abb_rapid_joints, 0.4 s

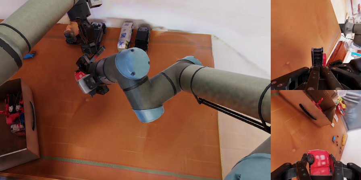R joints 127 -69 106 -171 -73 88, 444 215 205, 35 64 -69, 54 46 70, 55. L joints 70 -56 62 -61 -120 -136, 540 188 235, -63 -32 -71, -55 -46 70, 0. Camera -7 -16 856, 52 7 -85, 4 -100 -5
T_ROB_R: MoveAbsJ [126.9,-68.6,105.7,-171.3,-73.0,88.2], vmax, fine, tool0;
T_ROB_R: g_MoveTo 54.6;
T_ROB_L: MoveAbsJ [70.2,-56.4,61.8,-61.2,-120.4,-135.7], vmax, fine, tool0;
T_ROB_L: g_MoveTo 0.3;

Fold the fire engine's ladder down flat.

T_ROB_R: g_MoveTo 14.0;
T_ROB_L: MoveAbsJ [69.4,-55.8,61.3,-60.8,-119.9,-135.9], vmax, fine, tool0;
T_ROB_L: g_MoveTo 0.0;
